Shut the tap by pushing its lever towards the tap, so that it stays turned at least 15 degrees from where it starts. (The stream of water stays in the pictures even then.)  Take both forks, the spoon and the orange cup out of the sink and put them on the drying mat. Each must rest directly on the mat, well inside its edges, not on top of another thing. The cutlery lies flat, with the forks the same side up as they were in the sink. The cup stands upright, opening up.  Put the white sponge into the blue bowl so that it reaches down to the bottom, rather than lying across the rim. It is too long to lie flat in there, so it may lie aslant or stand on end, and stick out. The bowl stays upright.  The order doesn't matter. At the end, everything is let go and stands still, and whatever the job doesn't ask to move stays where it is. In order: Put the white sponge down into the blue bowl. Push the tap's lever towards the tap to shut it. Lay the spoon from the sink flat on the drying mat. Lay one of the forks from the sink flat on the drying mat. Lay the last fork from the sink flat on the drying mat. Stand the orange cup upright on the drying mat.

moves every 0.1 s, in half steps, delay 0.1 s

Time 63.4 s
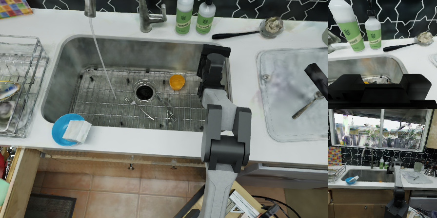C566 R544692385509545589600499491036

R374638439460442492500
R372654429458442490500
R372648429462442488500
R374634435468442488500
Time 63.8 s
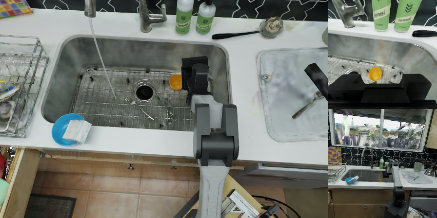C566 R525712378487558581598495519036

R386604449476448492500
R400582461482454494500
R424552478490464496500
R442528494496472498500
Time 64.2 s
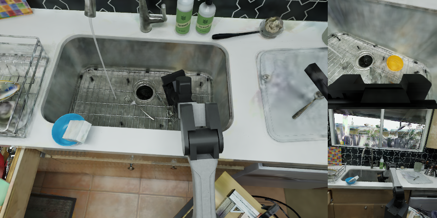C566 R509728370471567569590494543036

R464504504498482498500
R480492510500488500500
R488490508500494500500
R490492506
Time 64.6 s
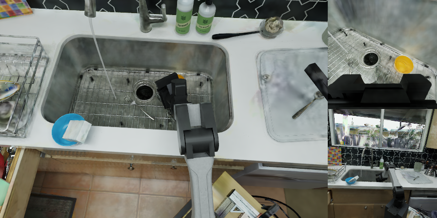C566 R506730369467566567587494549036

R492494504
R492494504
R492494504
R494496502
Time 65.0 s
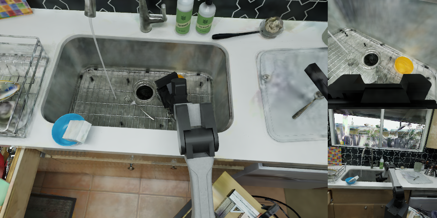C566 R505729370467566568587494549036

R494500498
R496504496
R500502496
hold
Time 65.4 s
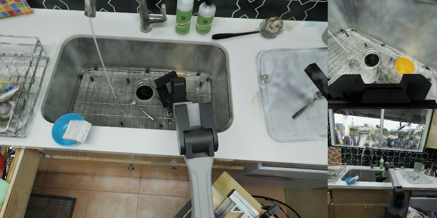C566 R504729370466567566587494550036

hold
hold
R492518488496496504500
R484536474490490508500
R484550472488490508500
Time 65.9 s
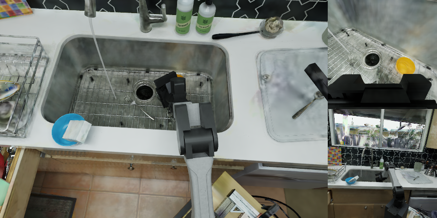C566 R504730369464567565586496551036

R486560474488492506500
R492556482490496504500
R496546492494498502500
R498526498
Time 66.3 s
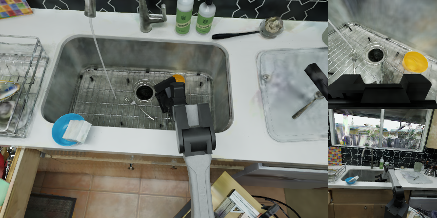C566 R502739366461570560584501554036

R500510502
hold
hold
R500502502500500500464
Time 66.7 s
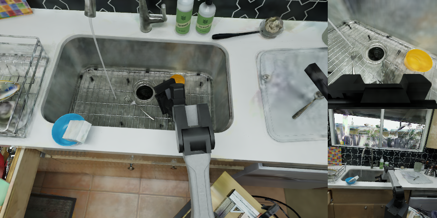C566 R502740366460570559584502554036

R500502502500500500464
R500502502500500500478
R502504498500500500489
R502504498500500500489
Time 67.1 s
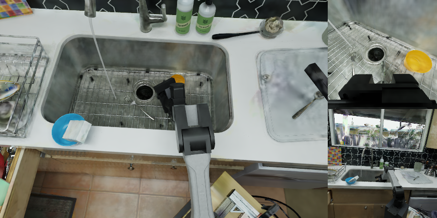C566 R502740366460570560584501554011

R502504498500500500489
R500480510504500500490
R498456522510500502490
R498410528514500502490
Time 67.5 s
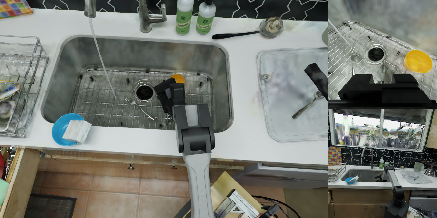C566 R502740366460570560584501554011

R498364532520500504490
R502316526522502504490
R504280524524504506490
R516268552532518510490
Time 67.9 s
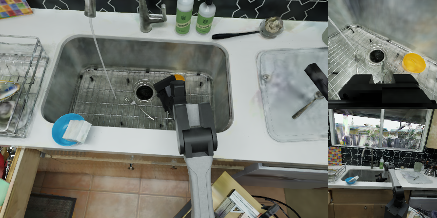C566 R502726366460567562584500554011

R530280572534534512490
R545314588534552514490
R565338600534566514490
R579338608538576512490
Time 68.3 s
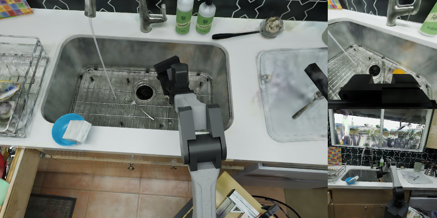C566 R503702377467557575591497542011

R587326612544582510490
R595326603546586508490
R599332589546588506490
R606352565544588504490
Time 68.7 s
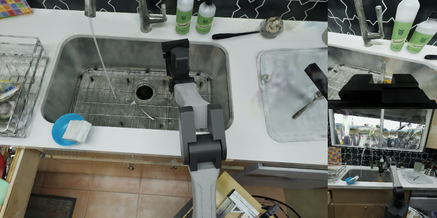C566 R515683393496542591600494507011

R612376545538588502490
R610406519532586500490
R610428503528586500490
R600452483520578500490
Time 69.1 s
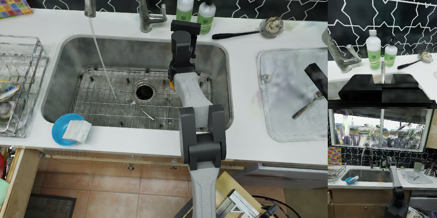C566 R530666399532526591595493468011

R592464473518570500490
R574474468514556502490
R560478472512546502490
R542480480512532502490
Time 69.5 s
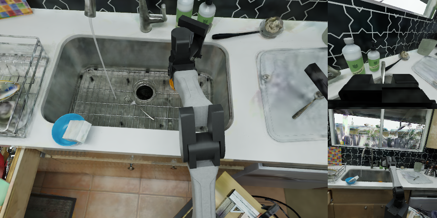C566 R540663396555521581583494445011

R530482488510522502490
R520484492508516504490
R516484494508512504490
R512484496508510504490
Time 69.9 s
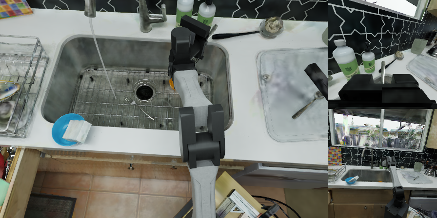C566 R542663395560520578580494440011

R512486496508510502490
R510486498506508502490
R506488500506506502490
R504488502
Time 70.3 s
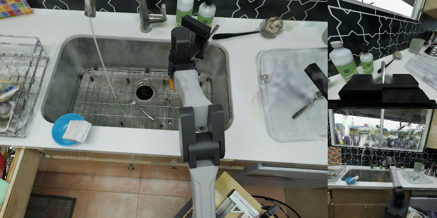C566 R543661395563519576578496437011

R500496500
hold
hold
hold
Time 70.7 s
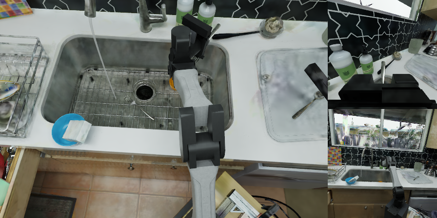C566 R543661395563518575577497436011

hold
hold
hold
hold
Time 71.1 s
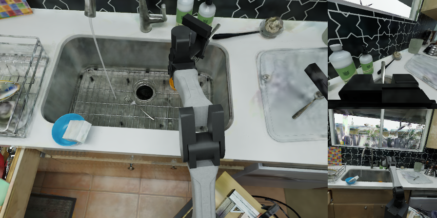C566 R543661395563518575577497436011

hold
hold
hold
hold
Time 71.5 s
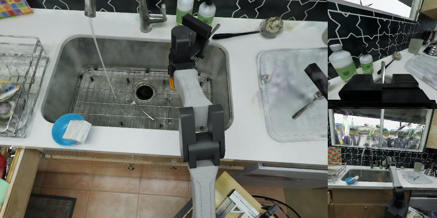C566 R543661395563518575577497436011

hold
R526500500
R552502500500502502490
R600504497500504502490
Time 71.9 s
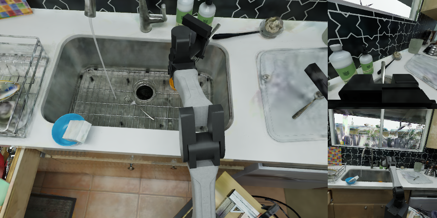C566 R544661395563518575577497436011

R644504493500508504490
R674506485500510504490
R680504481500508506490
R668512473498504506490
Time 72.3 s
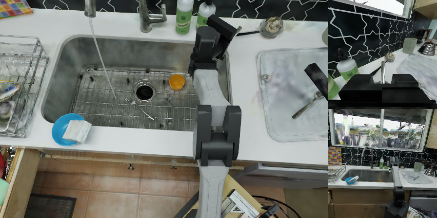C566 R571662392570520569571498429011

R654522471496502508490
R644528463494500508490
R640534457492500508490
R640542447490500510490
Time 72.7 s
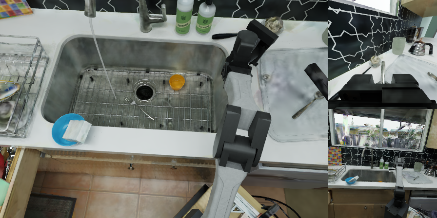C566 R599663385573522564566501425011

R642548437490502512490
R640552427490502512490
R638556421488502514490
R628556417488500514490
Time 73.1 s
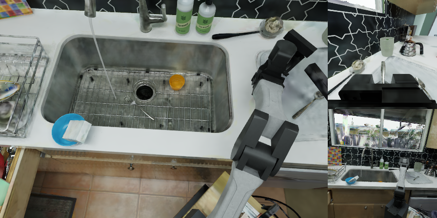C566 R625665373577524560561503421011

R618556415490500514490
R578564428484498518490
R540574442478496522490
R496588462472492526490
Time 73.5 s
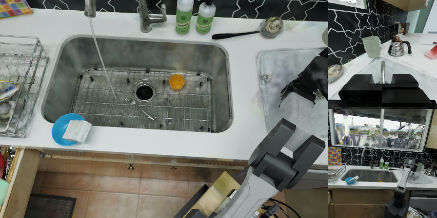C566 R645668358579528554556504417011

R466598474468490530490
R458594480468490528490
R460590478468492526490
R468572482474494522490
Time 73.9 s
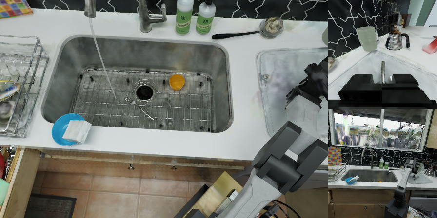C566 R643676355575540552557501418011

R472558488480494518490
R476542494486494512490
R480536496488494512490
R480536496488494510490
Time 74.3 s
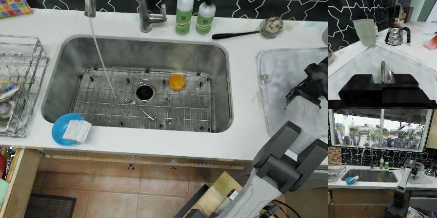C566 R642679354574544551557500418011

R480536496488494510490
R482532496490496510490
R484530498490496508490
R488524498492498506490
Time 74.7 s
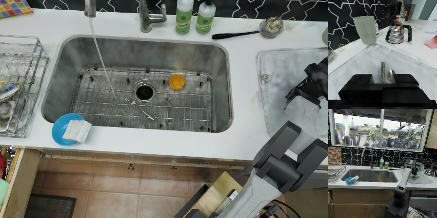C566 R641681353572548551558499419011

R490516500494498504490
R492510500
R496504500
hold
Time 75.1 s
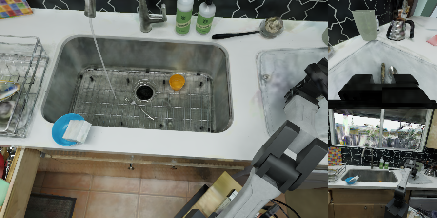C566 R639684353570551550559498419011

R504494502
R504492502
R504492502
R504494502
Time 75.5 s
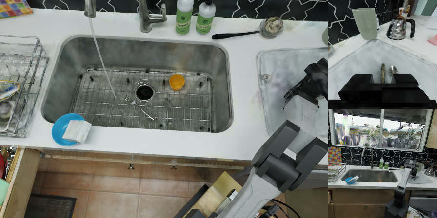C566 R639684353570551550559498419011

R504494502
R504494502
R504494502
R504492502
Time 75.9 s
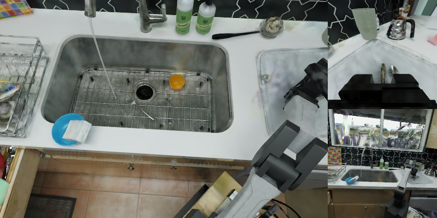C566 R639684353570551550559498419011

R504494502
R504494502
R504494502
R504494502
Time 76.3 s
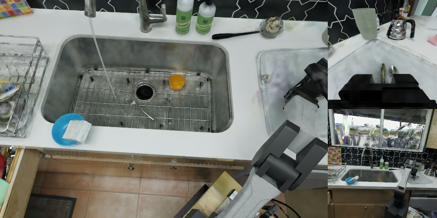C566 R639684353570551550559498419011

R504494502
R504494500
R504494502
R502494500
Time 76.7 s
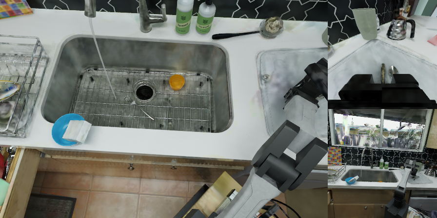C566 R639684353570551550559498419011

R502494500
R502494500
R502494502
R502494502
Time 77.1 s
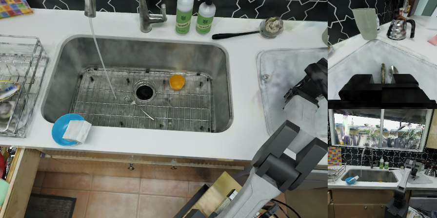C566 R639684353570551550559498419011

R502494502
R502494502502500500516
R502496502502500500516
R502494502502500500515
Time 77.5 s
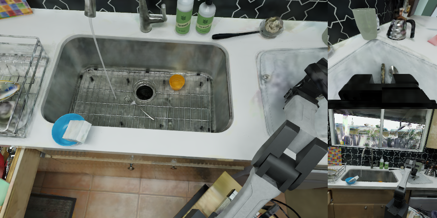C566 R639684353570551550559498419028

R502496500
R502494500
R502496500
R502496500
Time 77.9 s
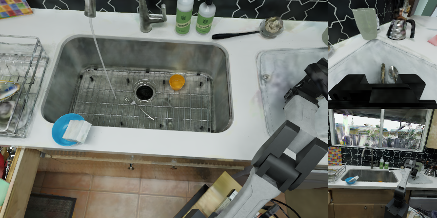C566 R639684353570551550559498420026

R502496502
R518446526522500484500
R536396550544500468500
R514404560540496470500
R482430562528492478500
R430466574514484490500
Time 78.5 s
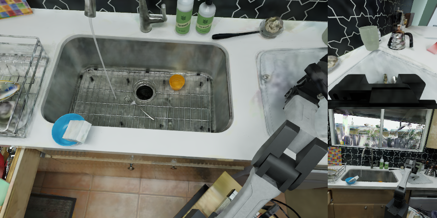C566 R643673359575533557560504420026

R387484591506478496500
R357494601502472498500
R345498599502470500500
R346498587500472500500
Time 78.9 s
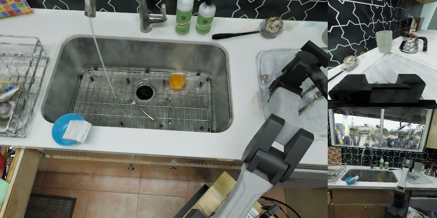C566 R622671376566530569571505430026

R350500577500474500500
R350502567500474500500
R348502563500474500500
R342502555498474500500
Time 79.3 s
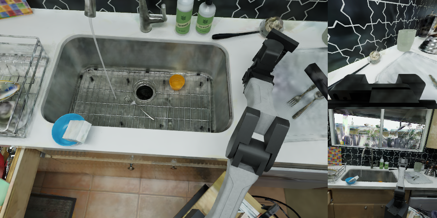C566 R597671389554530579581505442026

R340504549498474500500
R336508541498472500500
R336510533496470500500
R340538509490460500510
